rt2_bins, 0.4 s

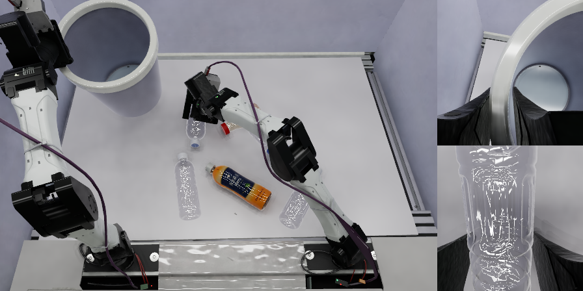R 463 112 29, 56 28 -78, 0 -94 -34, 65. L 443 431 363, 92 15 -35, 19 -98 5, 22. Camera -169 41 945, 49 -1 -87, -1 -100 0

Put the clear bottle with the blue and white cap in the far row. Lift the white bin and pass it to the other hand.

0 128 128 129 129 127 129 0 128 128 128 128 128 128 255
